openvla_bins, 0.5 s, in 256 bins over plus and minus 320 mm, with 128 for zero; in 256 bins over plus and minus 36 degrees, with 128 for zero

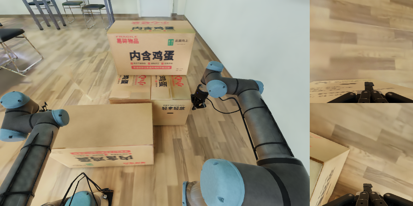R 262 36 818, -12 70 70, 40 68 -61, 0. L -638 129 758, -23 46 86, -3 -88 47, 0. Camera 973, 0 -68 -73

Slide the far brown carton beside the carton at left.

130 138 130 116 130 143 0 140 128 128 128 128 128 0
